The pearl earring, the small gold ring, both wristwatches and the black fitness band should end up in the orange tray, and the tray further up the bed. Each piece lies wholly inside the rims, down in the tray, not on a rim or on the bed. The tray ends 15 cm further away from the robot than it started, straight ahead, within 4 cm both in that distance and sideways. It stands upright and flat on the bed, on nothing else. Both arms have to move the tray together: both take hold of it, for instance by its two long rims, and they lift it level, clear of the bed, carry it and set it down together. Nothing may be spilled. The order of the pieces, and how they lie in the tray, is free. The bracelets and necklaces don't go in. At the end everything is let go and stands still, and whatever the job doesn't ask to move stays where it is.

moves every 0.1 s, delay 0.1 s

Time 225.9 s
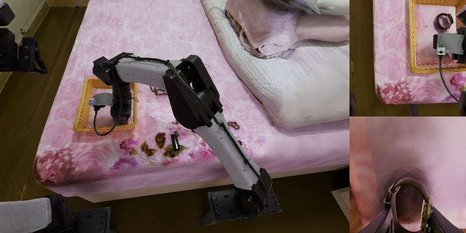C553 R457639349484599499491500600033 L419566326495589546599500511098

R499498502
R500498501
R501498501
R501498500
R500498500
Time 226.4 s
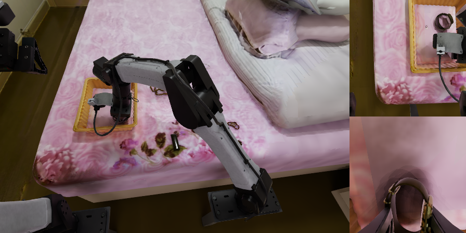C553 R457639350483599500492499600033 L419566326495589546599500511098

R500498500
R501498500
R500498501
R500498500
R500497500
R500497500
R500498500
R500498500
R500498500
R500498500
R500498500
R500498500
R500498500500500500516
R500498501500500500516
R500498501500500500510
R499498501
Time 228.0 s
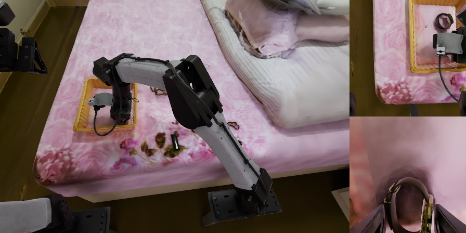C553 R457640350483599500492499600048 L419566326495589546599500511098

R499498501
R499498501
R495485503
R491473504
R502459499500502500500
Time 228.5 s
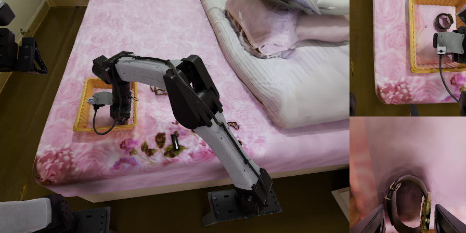C553 R457638350484599499492499600048 L419566326495589546599500511098

R519462490498503498500
R540479479495511494500
R545479477496518495500
R540480481498524499500
R533484488500527501500
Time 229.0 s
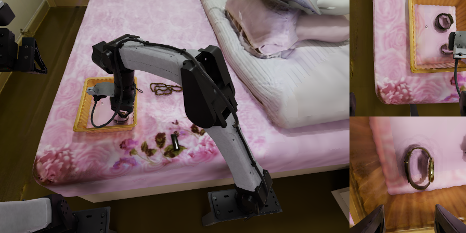C553 R464623345485599500501501600048 L419566326495589546599500511098

R529492493501529502500
R528497495501530501500
R527499496501531501500
R526498496502531502500
R526498496502531502500
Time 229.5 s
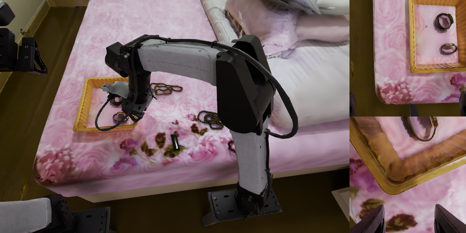C553 R477619338487599503534502594048 L419566326495589546599500511098

R526498496502531502500
R526499496502531501500
R526500496502531501500
R527502495501531501500
R528503495501531501500
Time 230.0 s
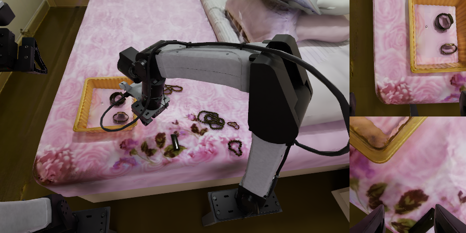C553 R487618334489599507564501577048 L419566326495589546599500511098

R529504495501531501500
R530505494502530500500
R531506493502530500500
R532508493502530500500
R523507497502523500500
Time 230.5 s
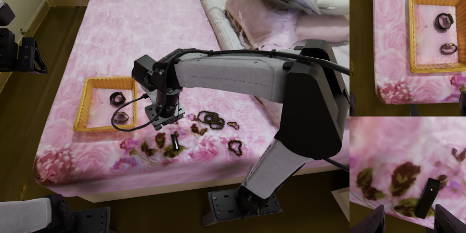C553 R499619329493599510587501550048 L419566326495589546599500511098

R520510499502520500500
R517513500502518500500
R519515498501517499500
R517513499502515499500
R511511502503512500500
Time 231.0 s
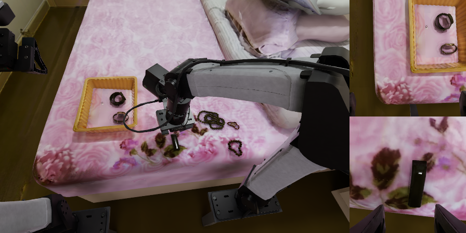C553 R507622326496599510596501529048 L419566326495589546599500511098

R508512503503509500500
R506512504503507500500
R505512505502506500500
R505512504502506500500
R505513504502506499500
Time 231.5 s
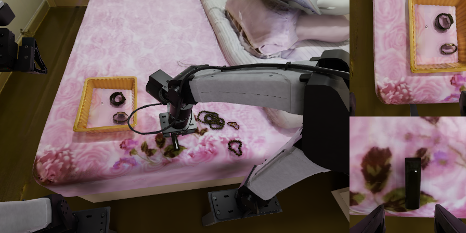C553 R508625325496599511598501521048 L419566326495589546599500511098

R505512503502505499500
R505509503502503498500
R505508503502502498500
R505507503502502498500
R505507503
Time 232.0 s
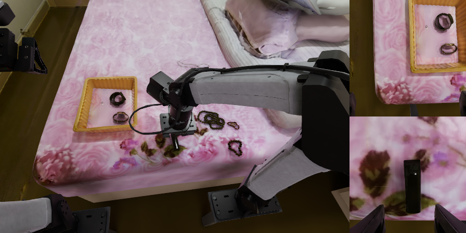C553 R508627325496599512599502517048 L419566326495589546599500511098

R505507502
R505506502
R503504502
R502502502
hold
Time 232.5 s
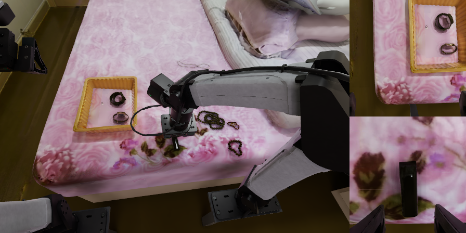C553 R510628326497599513599501516048 L419566326495589546599500511098

hold
hold
hold
hold
hold
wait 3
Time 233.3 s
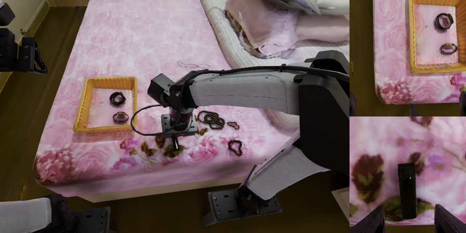C553 R510628326498599513599500515048 L419566326495589546599500511098

hold
R500509499499499500500
R500516499499498500500
R499515499
R497514500500497501500
R494511502501496502500
R495512502501496502500
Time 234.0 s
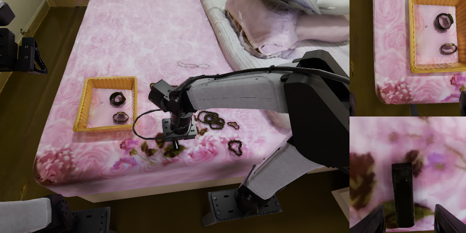C553 R511634326499599512599499515048 L419566326495589546599500511098

R496509501501497502500
R495507501501497502500
R495507501501497502500
R496508501500498502500
R496507500
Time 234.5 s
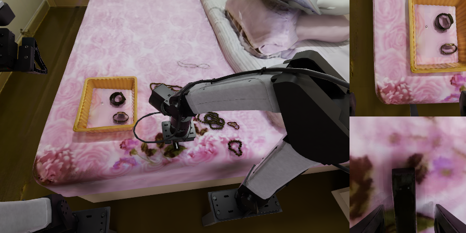C553 R511637326498599513599499516048 L419566326495589546599500511098

R496507500
R496506500
R497505500500498501495
R497503500500498501495
R496501500500498501492
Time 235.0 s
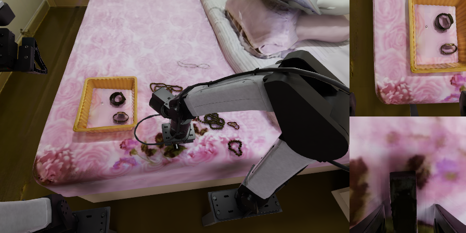C553 R511640326499599513599499516045 L419566326495589546599500511098

R497500500500498501492
R497500499500498501492
R497500499500498501492
R498500499500498501492
R498500499500498501492
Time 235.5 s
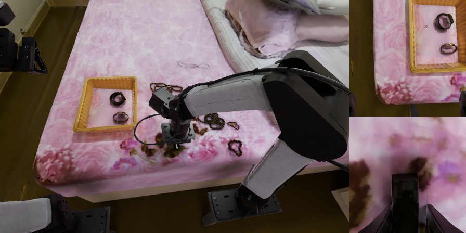C553 R510640326498599513599500517031 L419566326495589546599500511098

R499500498499499501492
R499499499499499501492
R499499499499499500492
R499499499500500500492
R499499499500500500495
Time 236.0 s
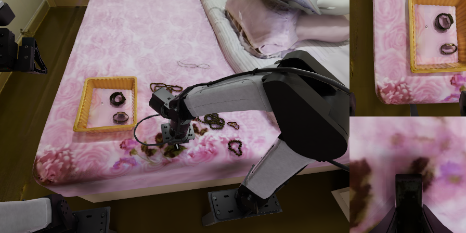C553 R510640326498599513598500518022 L419566326495589546599500511098

R499499500500500501495
R500499500500501500506
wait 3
R499489501
R499480501
R491462504501500502500
R482447508503499504500
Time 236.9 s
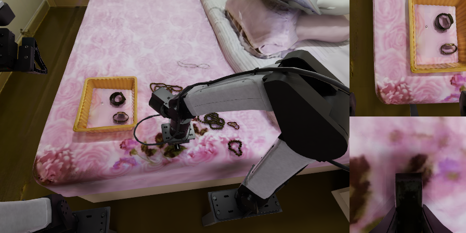C553 R510639326499599512598499519021 L419566326495589546599500511098

R466443514504499506500
R457449514504498506500
R456465512503498504500
R461482510501498502500
R464492509501499500500
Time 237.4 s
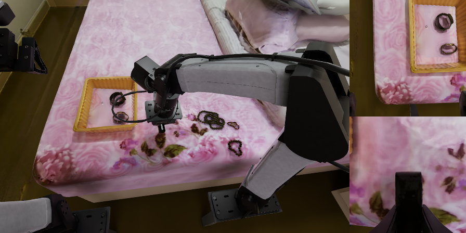C553 R494619333488598518597508522021 L419566326495589546599500511098

R463493511502499501500
R459491514503499504500
R457490516504499505500
R471494511503500503500
R469496511503500503500
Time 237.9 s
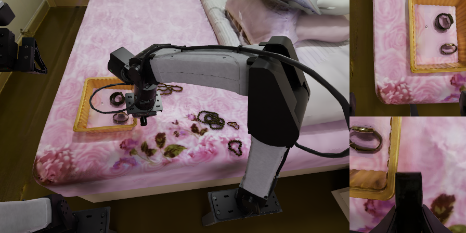C553 R479617338484597520596511525021 L419566326495589546599500511098

R466497511504499503500
R456496516505499505500
R453499517505499505500
R453501518505499505500
R454502518505499505500
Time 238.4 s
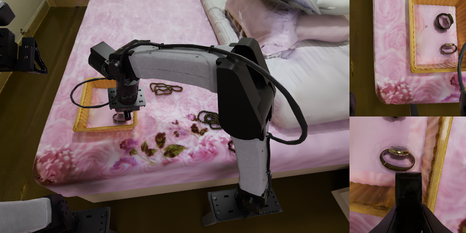C553 R465616342479595522595515528021 L419566326495589546599500511098

R455505518505499505500
R455508517506499505500
R455510517506499505500
R457518516505499505500
R461521515506499505500
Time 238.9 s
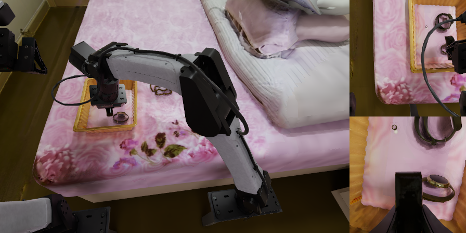C553 R450619348473593524593519531021 L419566326495589546599500511098

R467522514505500505500
R476514511505500504500
R480511509505500504500
R484510508505500504500
R485511507505500504500
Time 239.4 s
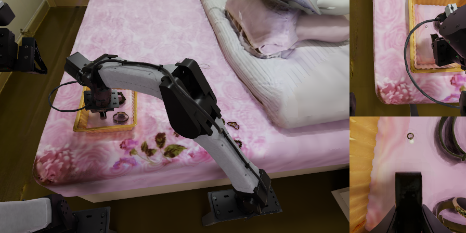C553 R441628351471592525592521533021 L419566326495589546599500511098

R487515506504500503500
R490518504504501502500
R493520503503501500500
R495520502
R495518503
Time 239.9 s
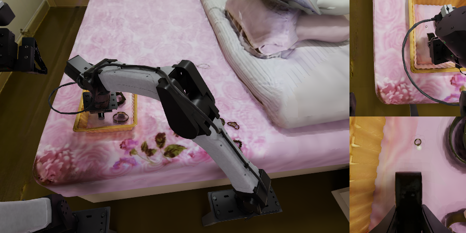C553 R438631352468591527591523533021 L419566326495589546599500511098

R496517503
R495515503
R496513503
R496511503
R497510503
